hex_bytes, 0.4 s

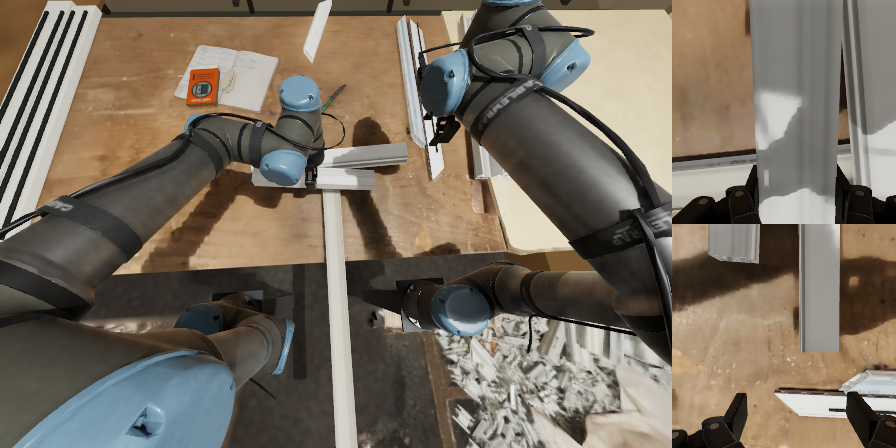R 278 506 421, -1 100 0, -6 0 100, 82. L -52 628 340, 0 100 0, 3 0 100, 57. Camera 737, 3 96 28, 100 -3 0

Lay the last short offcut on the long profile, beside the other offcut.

8008008008008008000E65B884B9DF80180370CCF1
